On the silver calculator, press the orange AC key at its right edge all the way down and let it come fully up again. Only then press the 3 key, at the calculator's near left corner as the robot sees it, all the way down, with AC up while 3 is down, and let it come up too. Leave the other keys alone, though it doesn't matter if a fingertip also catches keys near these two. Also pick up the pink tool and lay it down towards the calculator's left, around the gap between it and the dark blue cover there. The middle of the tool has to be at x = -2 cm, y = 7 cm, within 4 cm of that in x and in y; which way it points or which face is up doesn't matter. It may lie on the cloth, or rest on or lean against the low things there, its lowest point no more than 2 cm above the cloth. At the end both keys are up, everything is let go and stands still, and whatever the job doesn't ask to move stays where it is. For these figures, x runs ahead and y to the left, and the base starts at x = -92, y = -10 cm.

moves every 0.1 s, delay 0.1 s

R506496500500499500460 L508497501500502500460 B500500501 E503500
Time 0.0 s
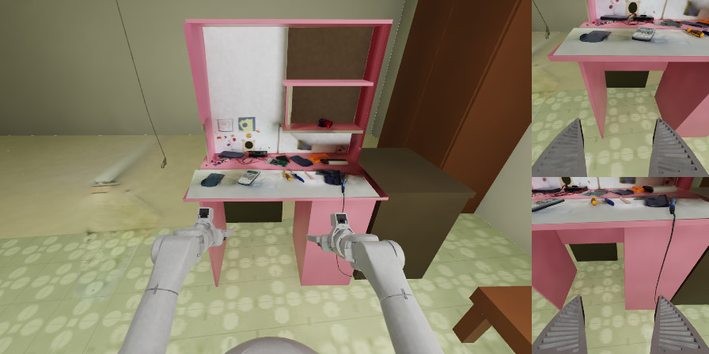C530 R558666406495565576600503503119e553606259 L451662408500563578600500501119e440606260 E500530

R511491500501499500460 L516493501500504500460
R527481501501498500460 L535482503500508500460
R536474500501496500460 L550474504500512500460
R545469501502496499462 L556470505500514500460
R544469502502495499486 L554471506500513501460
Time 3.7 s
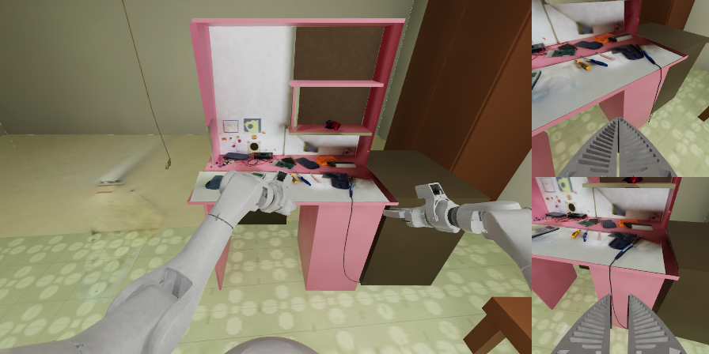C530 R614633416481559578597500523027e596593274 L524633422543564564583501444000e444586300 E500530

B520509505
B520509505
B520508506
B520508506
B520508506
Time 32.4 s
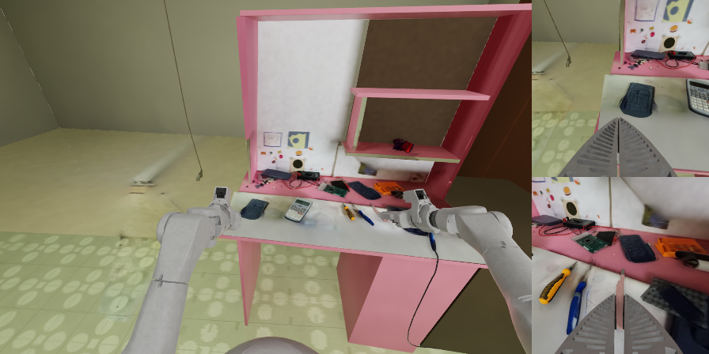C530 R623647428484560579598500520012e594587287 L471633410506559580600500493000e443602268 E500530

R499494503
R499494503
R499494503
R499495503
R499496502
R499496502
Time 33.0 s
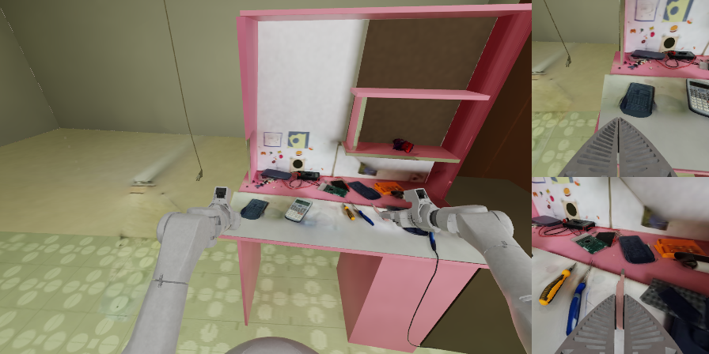C530 R623647428484559579598500520012e594587287 L471633410506559580600500493000e443602268 E500530

R499497502
R499499501
hold
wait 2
R500497500
R500495500
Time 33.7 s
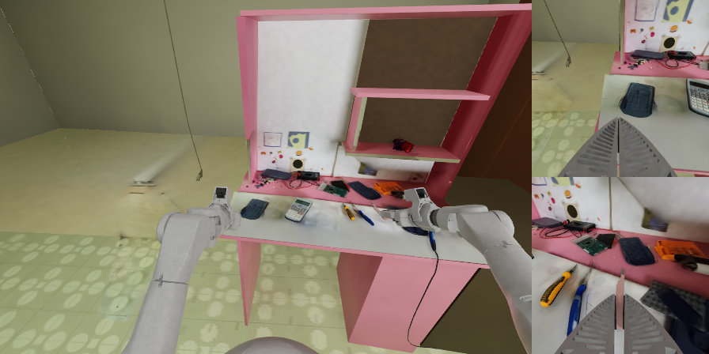C530 R623645429484559579598500520012e594587287 L471633410506559580600500493000e443602268 E500530

R499490499
R498485499
R486485500499502500500
R475488500
R461496500499504501500
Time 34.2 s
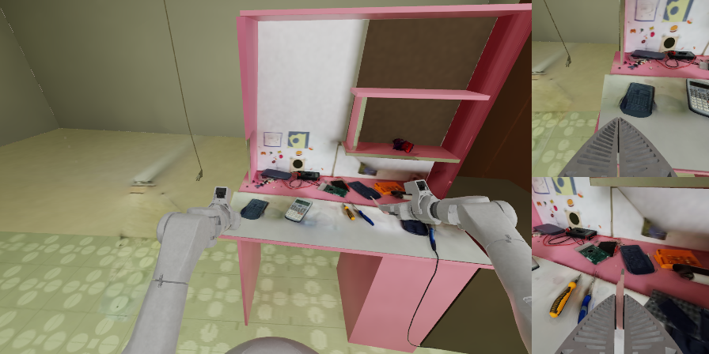C530 R621639430485558580598499519012e595587286 L471633410506559580600500493000e443602268 E500530

R455501500499506501500
R448504500499505501500
R448505500499505500500
R449505500499505500500
R449504500499505501500
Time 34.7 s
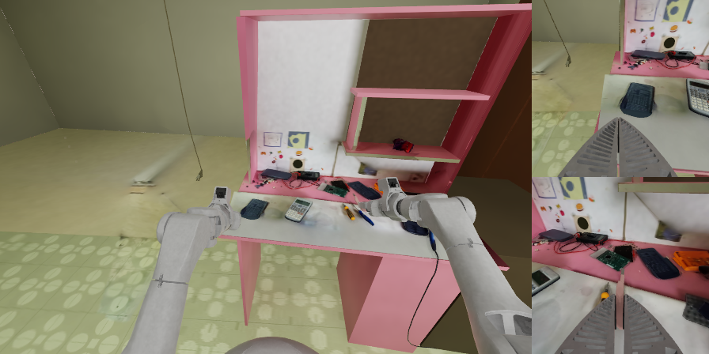C530 R597636430492558581600500510012e579595283 L471633410506559580600500493000e443602268 E500530

R450504500499506500500
R450504500499506500500
R449503501499505500500
R450502501499505500500
R450501501500505500500
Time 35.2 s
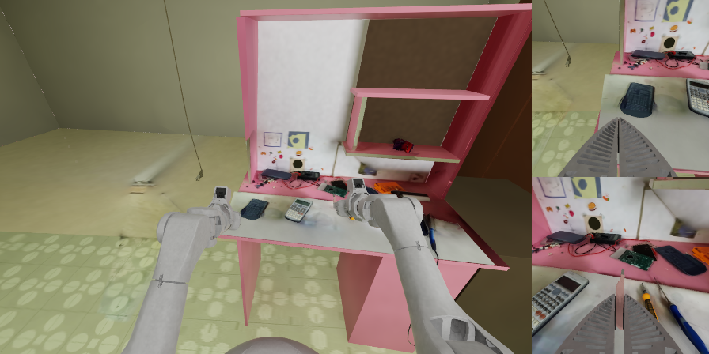C530 R573637431500559581600500500012e559597282 L471633410506559580600500493000e443602268 E500530

R449500502500505500500
R449499503500505501500
R449498503500506501500
R450498503500506500500
R448498503500505500500e472487501
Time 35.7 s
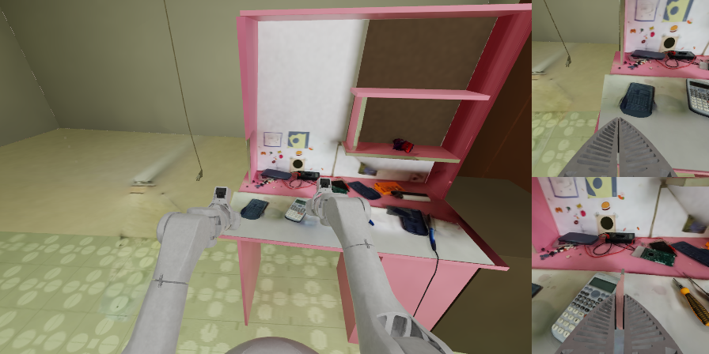C530 R549638431508559580599500490012e539592281 L471633410506559580600500493000e443602268 E500530

R449497503500505500500e478487503
R452498503500505500500
R450499504500504500500
R448499504
R460506503e494491507
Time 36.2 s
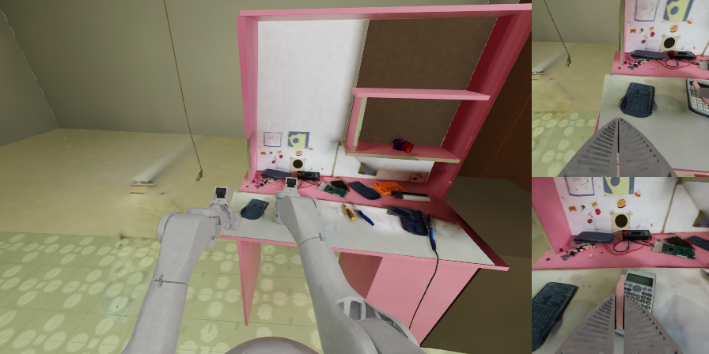C530 R527638432514560579598501481012e527585282 L471633410506559580600500493000e443602268 E500530

R471514503e503498508
R492520502
R499519502
R500513501
R499508501e511506504
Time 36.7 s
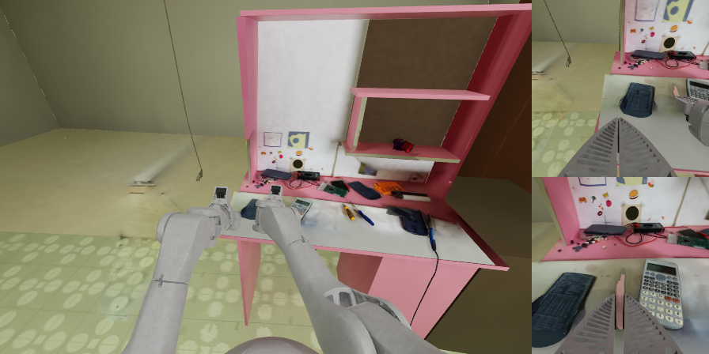C530 R515647432515560579598501481012e526583285 L471633410506559580600500493000e443602268 E500530

R499502501e511506504
R508500503
R503498502
hold
R500499500501500499514
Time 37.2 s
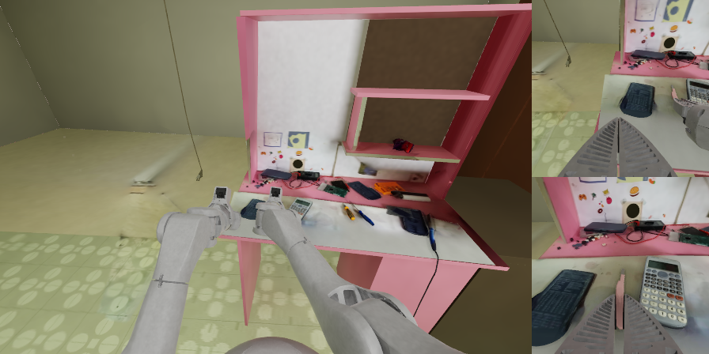C530 R515648433515560579598501481012e528584286 L471633410506559580600500493000e443602268 E500530

R500499500501500499514
R501500500500501500509
hold
hold
hold
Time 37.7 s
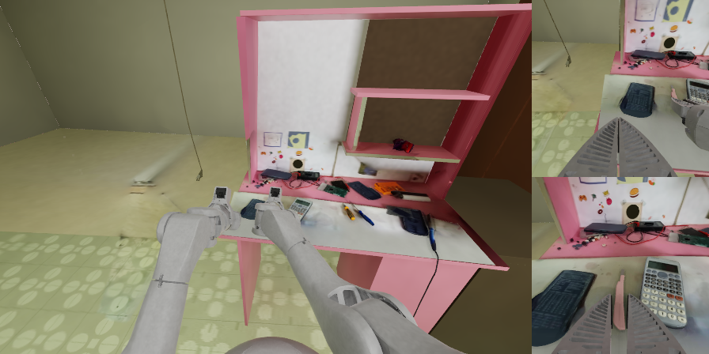C530 R515648433515559579598500481024e528584285 L471633410506559580600500493000e443602268 E500530

hold
R500494499
R500488498
R498481493
R497477488e506509493
R495479487e507509493
R501484489
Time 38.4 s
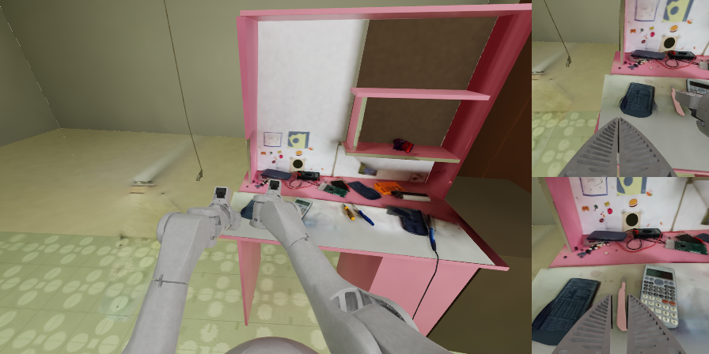C530 R514638430515559579598501480024e529586283 L471633410506559580600500493000e443602268 E500530

R499494492
R497501495
R497503497
R497502498
R497502498
R497502498
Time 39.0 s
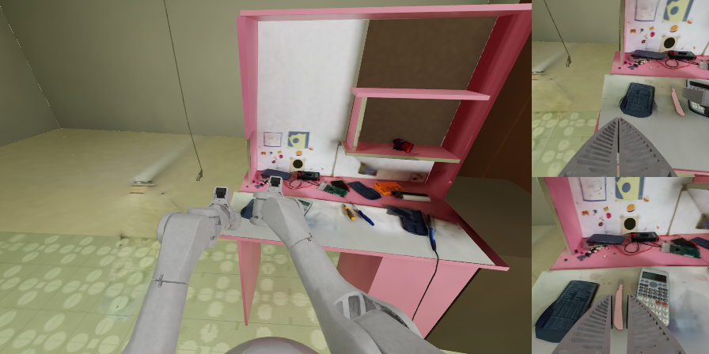C530 R514635428516559579598501480024e529587282 L471633410506559580600500493000e443602268 E500530

R498502499
R499502499
hold
hold
hold
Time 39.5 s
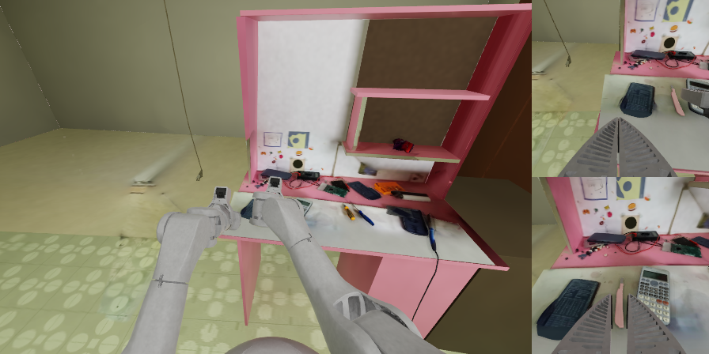C530 R514635428515559579598501480024e529587282 L471633410506559580600500493000e443602268 E500530

hold
hold
hold
hold
hold
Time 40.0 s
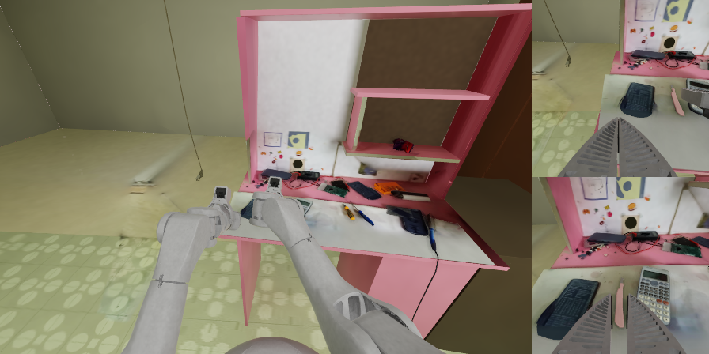C530 R514635428515559579598501480024e529587282 L471633410506559580600500493000e443602268 E500530

hold
hold
hold
hold
hold
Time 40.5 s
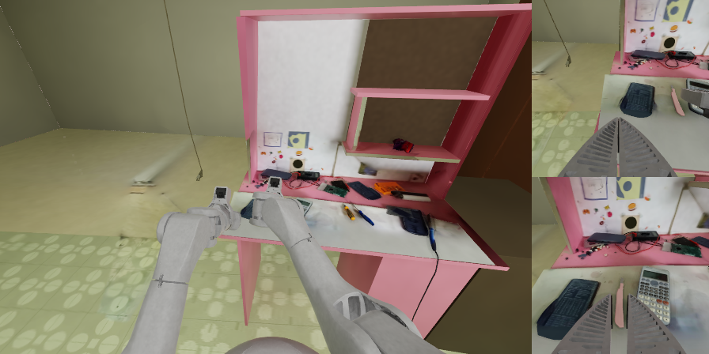C530 R514635428515559579598501480024e529587282 L471633410506559580600500493000e443602268 E500530

done
